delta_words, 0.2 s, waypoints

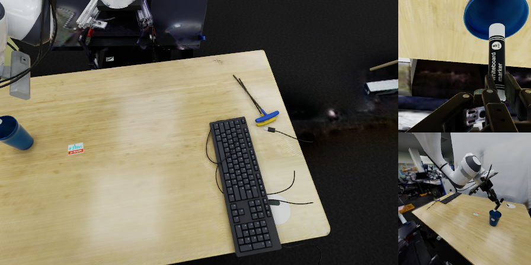R -605 596 378, -58 80 -16, 27 1 -96, 17. Camera 820, 0 89 45, 100 -1 0

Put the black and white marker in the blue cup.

R left 2 down 42 near 3 tipaway 0 close 17
